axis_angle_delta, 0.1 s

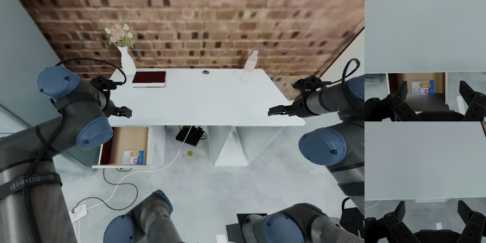R 413 -372 103, 54 -1 -84, -2 -100 -1, 88. L 409 356 97, 49 2 -87, -1 -100 -3, 87. Camera 3 74 529, 65 -1 -76, -1 -100 0

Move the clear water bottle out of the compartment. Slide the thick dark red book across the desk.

right position: 7.2 -0.6 1.7; rotation: -0.02 -1.00 0.05 7.1
left position: 7.5 -1.1 -0.4; rotation: -0.01 -0.93 0.37 1.3
